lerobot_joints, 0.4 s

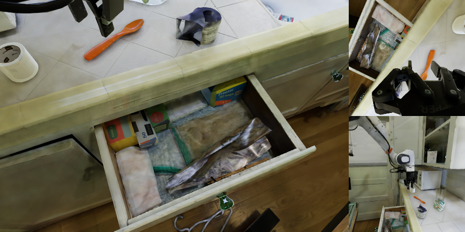R joints -13 8 16 -127 -4 139 76, 554 27 136, 4 0 -100, 94 33 3, 51. Camera 259 98 369, 36 -27 -89, -61 -79 0
{"j1.pos": -13.3, "j2.pos": 8.5, "j3.pos": 16.2, "j4.pos": -127.2, "j5.pos": -3.9, "j6.pos": 138.5, "j7.pos": 75.8, "grip.pos": 57}

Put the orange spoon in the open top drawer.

{"j1.pos": -11.2, "j2.pos": 22.6, "j3.pos": 12.9, "j4.pos": -114.7, "j5.pos": -7.9, "j6.pos": 137.6, "j7.pos": 88.6, "grip.pos": 57}
